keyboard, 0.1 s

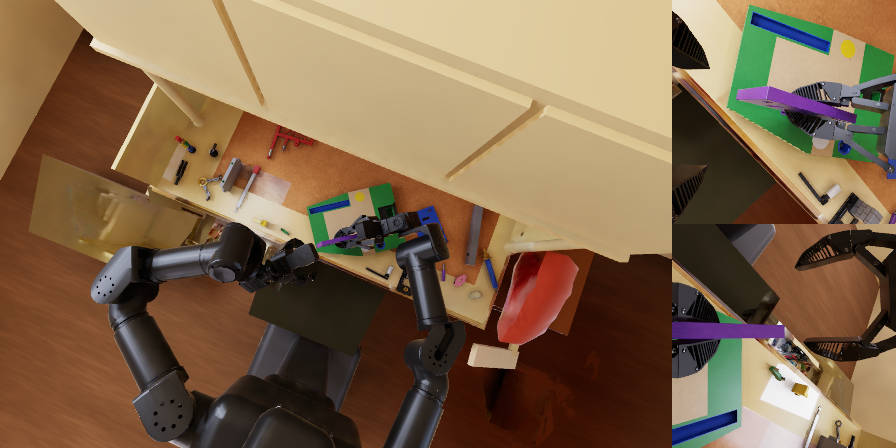R 16 1032 69, -75 64 -19, -24 0 97, 12. L -80 1009 12, 41 89 18, 41 0 -91, 84. Camera 1126, 0 99 12, 100 0 0

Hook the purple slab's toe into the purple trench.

R> d1 f3 x12
